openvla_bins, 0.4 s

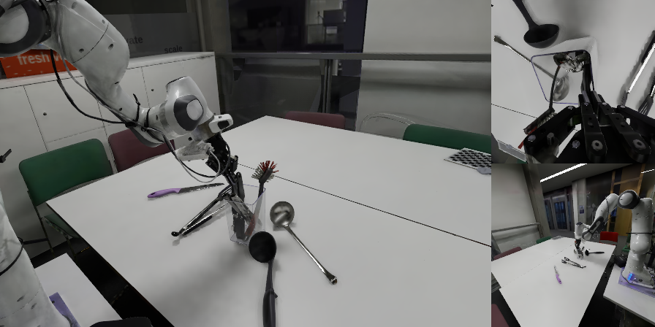R -42 53 947, 42 82 39, -74 6 67, 10. Camera 639, -6 -90 -42

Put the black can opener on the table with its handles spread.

128 79 114 128 128 128 1
